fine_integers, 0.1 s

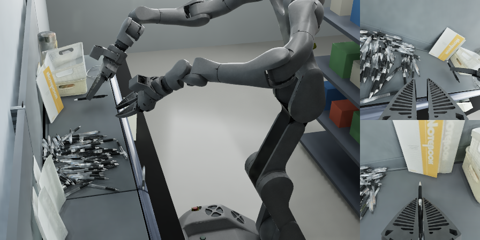R 631 -196 66, 60 19 -78, 3 -98 -22, 8. L 534 70 128, 66 -44 -61, -17 -87 46, 28. Base. Camera 688 1753 1069, -19 -84 -50, -97 22 0
63144,-19647,6643,-27718,538,-9283,804,53351,7040,12847,24409,245,9884,2831,0,0,0

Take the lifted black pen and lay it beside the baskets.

63942,-23651,5245,-29006,-371,-9745,174,53627,12481,12229,25078,-1216,10014,3040,-17,1,6
